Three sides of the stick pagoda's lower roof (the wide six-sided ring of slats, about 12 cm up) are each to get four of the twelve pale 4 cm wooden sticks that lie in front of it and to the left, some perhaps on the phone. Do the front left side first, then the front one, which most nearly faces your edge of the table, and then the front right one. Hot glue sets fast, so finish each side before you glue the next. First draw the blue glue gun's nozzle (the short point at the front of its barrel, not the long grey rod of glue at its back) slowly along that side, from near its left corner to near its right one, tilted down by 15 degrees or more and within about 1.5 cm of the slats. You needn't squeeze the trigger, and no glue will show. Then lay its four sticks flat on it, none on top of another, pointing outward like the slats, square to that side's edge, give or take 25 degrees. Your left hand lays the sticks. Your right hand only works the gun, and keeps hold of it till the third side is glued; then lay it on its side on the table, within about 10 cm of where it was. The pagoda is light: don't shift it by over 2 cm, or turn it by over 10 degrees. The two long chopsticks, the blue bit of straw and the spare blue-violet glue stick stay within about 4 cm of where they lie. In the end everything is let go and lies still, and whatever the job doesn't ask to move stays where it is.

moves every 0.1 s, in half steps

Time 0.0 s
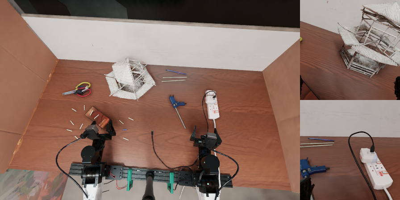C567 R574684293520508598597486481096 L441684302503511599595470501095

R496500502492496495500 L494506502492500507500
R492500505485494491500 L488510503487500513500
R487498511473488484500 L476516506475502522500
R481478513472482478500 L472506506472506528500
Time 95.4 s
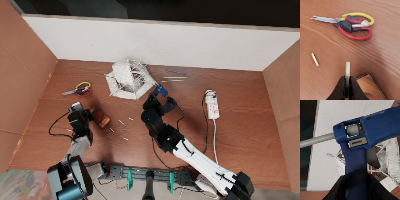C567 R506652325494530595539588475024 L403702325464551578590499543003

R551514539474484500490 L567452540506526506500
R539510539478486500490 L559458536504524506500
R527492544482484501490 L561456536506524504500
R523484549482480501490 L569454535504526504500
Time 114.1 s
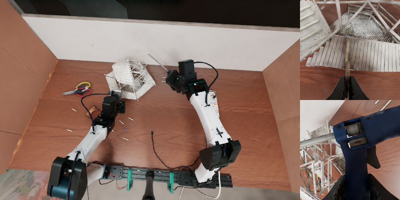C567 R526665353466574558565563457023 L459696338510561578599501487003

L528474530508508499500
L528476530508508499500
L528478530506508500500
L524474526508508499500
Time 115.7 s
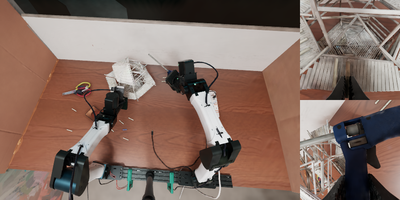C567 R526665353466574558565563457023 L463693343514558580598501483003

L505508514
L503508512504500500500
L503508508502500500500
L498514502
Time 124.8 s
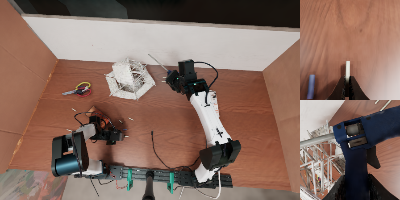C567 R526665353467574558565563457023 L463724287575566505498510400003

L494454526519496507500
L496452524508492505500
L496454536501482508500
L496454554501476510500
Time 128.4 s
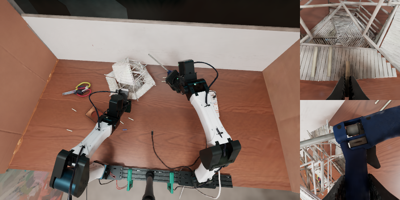C567 R526665353467574558565563457023 L468696339517562577598500479003

L495476520508492501500
L495476520508494501500
L497480516508494501500
L497488510
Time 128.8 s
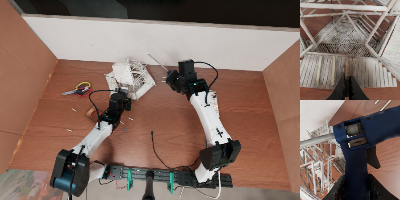C567 R526665353467574558565563457023 L468694341515559579598501481003

L498496504
hold
hold
hold
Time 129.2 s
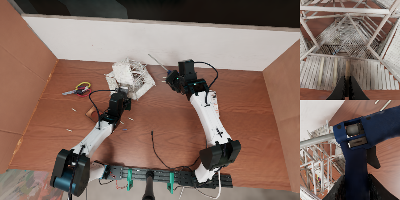C567 R526665353467574558565563457023 L468693342513559580598502483003

hold
L502504506
L505506512502502498500
L505508514
L503508512502502498500
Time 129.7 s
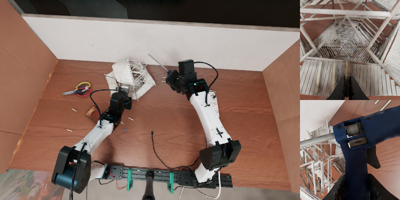C567 R526665353467574558565563457023 L468694344513558580598501483003

L503510508
L500512504498500500500
L498516500
L498514498
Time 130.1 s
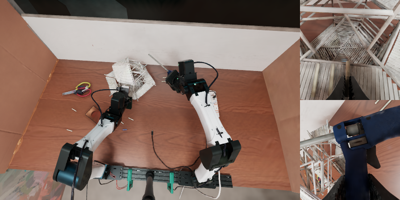C567 R526665353467574558565563457023 L468696345513558580598501483003

L498510498
L498510498498500500500
L498510496496500500514
L498508496496500500510
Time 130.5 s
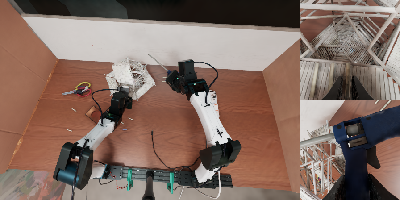C567 R526665353467574558565563457023 L468696345513558580598501483012

L498506496
L498506496
L498506496
L498506496
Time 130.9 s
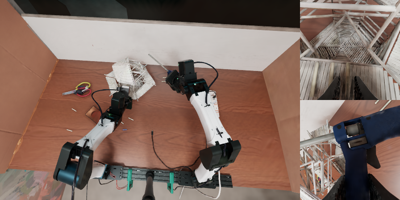C567 R526665353467574558565563457023 L468697345513558580598501483013

L500504498
hold
L500490498502502498500
L500480500506502498500
L500466498510502497500
L500454498512500497500
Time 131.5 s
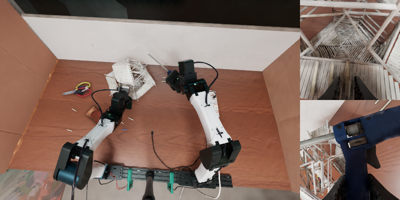C567 R526665353467574558565563457023 L468696345513558580598501483013

L498446498514500495500
L498448498514500495500
L489460479510498495500
L479468461508494497500
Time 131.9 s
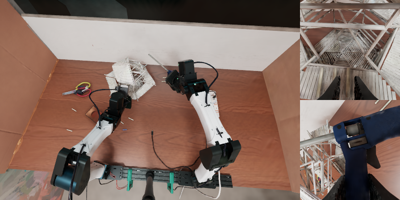C567 R526665353467574558565563457023 L468690344514554583599500483013

L454486447502482498500
L434514438496472498500
L434528450494472498500
L425532455494466498500
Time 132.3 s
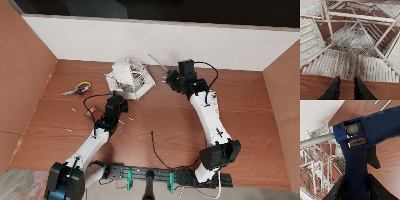C567 R526665353467574558565563457023 L462688337507553584600498492013

L415534456494460498500
L421532459494464498500
L417532462496462500500
L411536460496458500500
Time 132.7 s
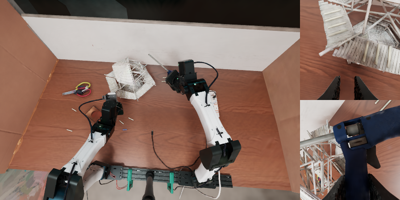C567 R526665353467574558565563457023 L452692333493555583599497510013

L419536461494462500500
L417536462494462500505
L411536460496460500505
L421536461496464502500
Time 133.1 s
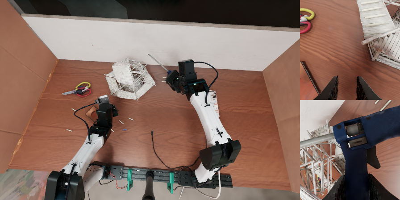C567 R526665353467574558565563457023 L440696329479558579596497528018

L419536459496462502500
L415534458496458502500
L423532461496464502500
L423534459496462502500
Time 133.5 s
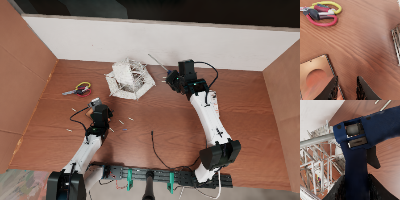C567 R526665353467574558565563457023 L429699326465558573589498545018

L419540455494458502500
L429538457494464502500
L427540453494462502506
L420540449494460502506
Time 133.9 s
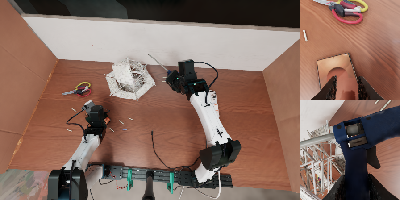C567 R526665353467574558565563457023 L418702322452559565580498560022

L431538455494464502500
L430538449494462502500
L426538445496460504500
L434536446494464504500
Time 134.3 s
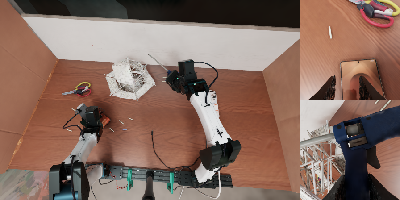C567 R526665353467574558565563457023 L407706318441560554567499574023

L434538442494462502500
L430538439494460502500
L440534444494464502500
L440534440494462504500
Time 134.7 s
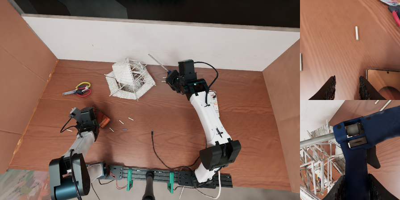C567 R526665353467574558565563457023 L399709313433561543554500584023

L433532436496458504500
L444528442496464504500
L448526443498466504500
L450522447498466504500
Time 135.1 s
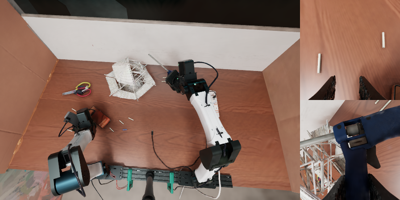C567 R526665353467574558565563457023 L389713306426560529537501593023

L448526443496466502500
L465518456498474504500
L470514470500480504500
L474516476500484506500
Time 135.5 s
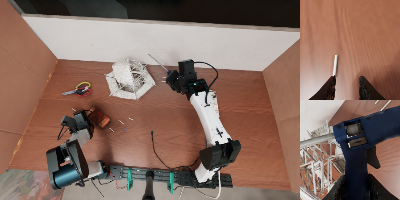C567 R526665353467574558565563457023 L384716302423561520527502596023

L474520474498486504500
L478518475498488504500
L482516473498488504500
L484516473496490502500
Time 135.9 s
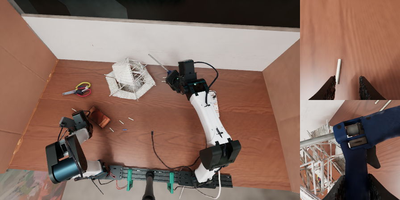C567 R526665353467574558565563457023 L381719301422560517522501598023

L486516473496490502500
L486518473496490502500
L488516475496490502500
L492510476496492502500
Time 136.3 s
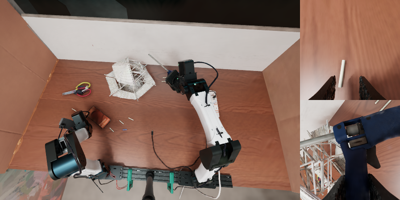C567 R526665353467574558565563457023 L379721300421560515519501598023

L494504478496494504500
L495502480498494504500
L495504480496494502500
L496506478496494502500
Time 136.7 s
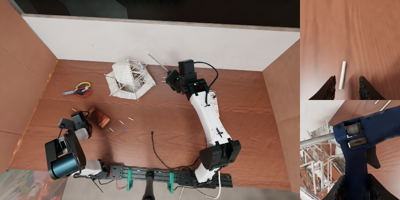C567 R526665353467574558565563457023 L378721300421559514518501598023

L499506482496496502500
L501506484
L501506488
L501504492
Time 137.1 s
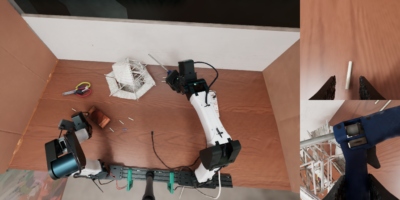C567 R526665353467574558565563457023 L378721298420559512517502599023

L500502496
L500502498
hold
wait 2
L496510502
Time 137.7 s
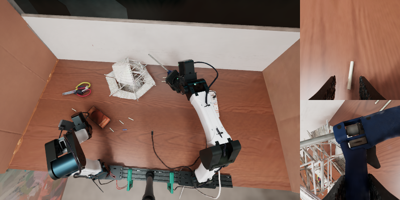C567 R526665353467574558565563457023 L378722297420558512516502599023

L490518505500498500500
L488526503
L488526505498496498500
L490518507
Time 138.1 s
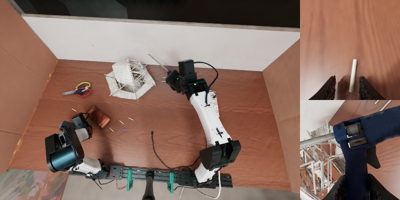C567 R526665353467574558565563457023 L377727296420559509515504599023

L493512511
L493502515
L495500512
L497500512
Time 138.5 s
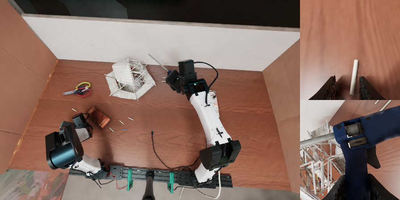C567 R526665353467574558565563457023 L376727297419558509514504599023

L497500512
L497500514
L497500514
L497500512504502498495
L499498510504502498495
L499496508504502500493
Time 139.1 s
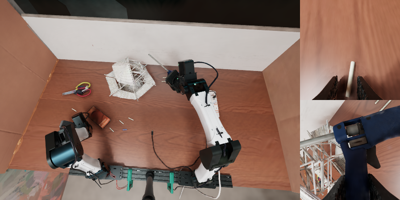C567 R526665353467574558565563457023 L376727298420559509514503599019

L498496506504502500493
L498496504502500500493
L498496502502500500495
L498494502502500502495
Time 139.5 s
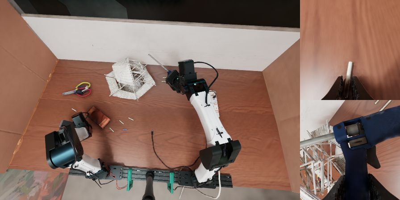C567 R526665353467574558565563457023 L376727298420559510514502599007

L498494502502500502495
L498486504504500504500
L499478508506500504500
L495464512512500505500
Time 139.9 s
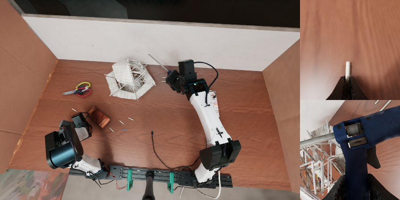C567 R526665353467574558565563457023 L376727298420559510514502599003

L493452517517500509500
L502438522515506509506
L511434521509510507500
L539428535504524506500
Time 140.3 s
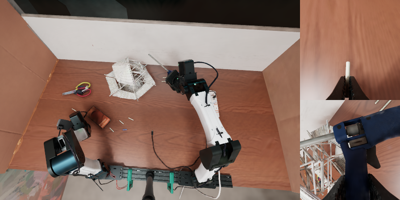C567 R526665353467574558565563457023 L376720300419557515516497599003

L562428552502536506500
L574434561502544506500
L576446555502544506500
L565462542500538504500
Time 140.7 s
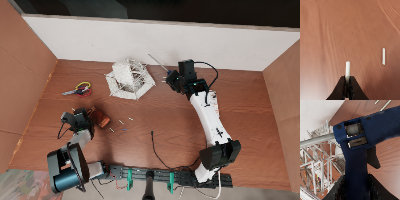C567 R526665353467574558565563457023 L386709309423554533536494593003

L568470533496538504500
L574472531496538504500
L568474527496536504500
L570472525498536504500
